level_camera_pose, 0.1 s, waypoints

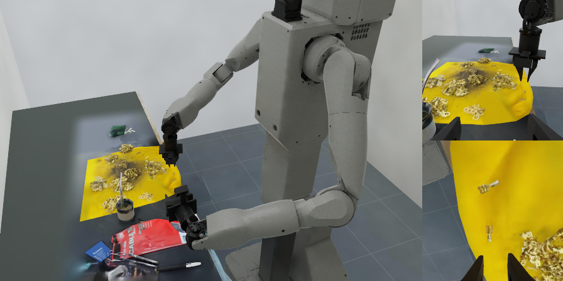R -175 1084 1393, 0 100 0, -100 0 -7, 19. L -133 949 1043, -41 0 91, 91 -1 41, 53. Base. Camera 1138, 0 57 83, 100 0 0
R456771598500600500400500493019 L467737511459500591591499541053 B500500500

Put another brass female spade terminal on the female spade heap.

R457772598500600501400500493020 L467737511459500591591499541052
